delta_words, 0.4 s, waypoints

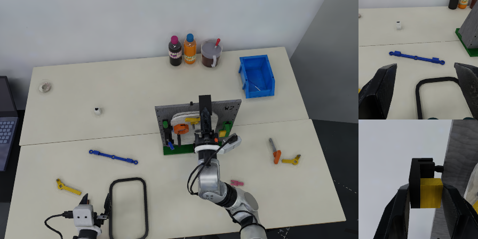R 58 668 343, -1 -9 100, 8 99 9, 30. L -270 837 150, 0 33 95, 100 -1 0, 61. Camera 1017, -2 90 44, 100 2 0

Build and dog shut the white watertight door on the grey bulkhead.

R left 12 away 5 tipnear 5 ccw 4 tipleft 4 close 12 L down 1 tipaway 0 open 1
